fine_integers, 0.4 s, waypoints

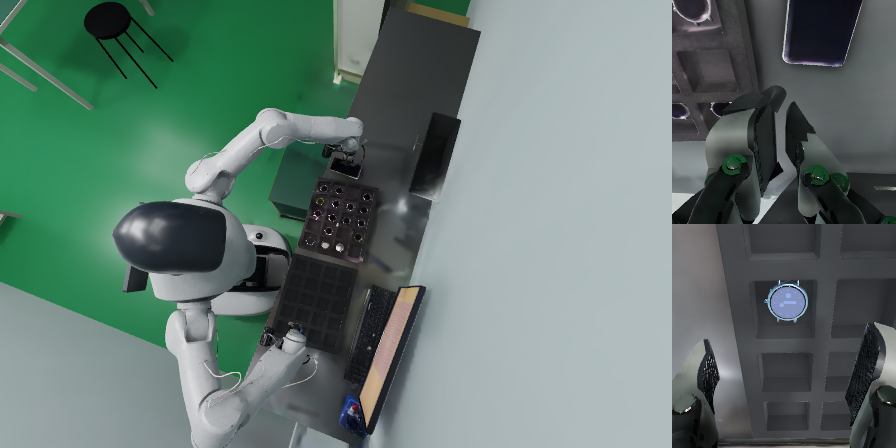R 261 -305 120, -18 5 -98, 22 97 1, 81. L 492 489 176, 0 0 -100, 22 97 0, 0. Camera 447 -107 1373, -1 23 -97, 100 3 0
26087,-30487,11971,-3311,-29395,-421,8132,49169,48908,17649,3542,31184,-56,0

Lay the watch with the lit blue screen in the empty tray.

25638,-30163,15660,-3226,-28674,-478,9940,49166,48891,17637,3518,31178,-42,0
